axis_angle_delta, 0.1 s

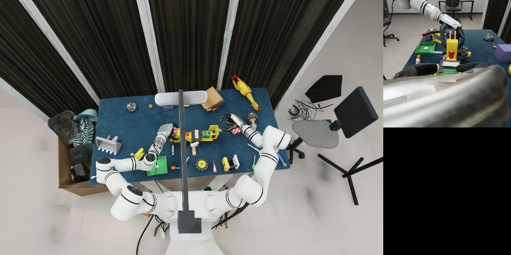R 438 -197 197, -6 97 -23, 100 6 -1, 30, tips -6 89 124, -20 116 148, -18 82 83, -33 77 73, -53 77 67. L 440 58 100, 2 -69 -72, 100 2 1, 45, tips -4 88 142, 13 128 162, 19 77 104, 39 77 99, 54 76 80. Camera -154 7 1356, 45 -3 -89, -6 -100 0

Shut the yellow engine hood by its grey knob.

right position: -0.5 -2.0 -2.0; rotation: 0.94 -0.03 -0.35 4.8; gripper: 3.7; thumb: 0.0 0.0 -0.1; index: 0.0 0.0 0.0
left position: 0.0 0.0 0.0; gripper: 0.0; thumb: 0.0 -0.1 0.1; index: 0.0 -0.1 0.0; ring: 0.0 0.0 0.0
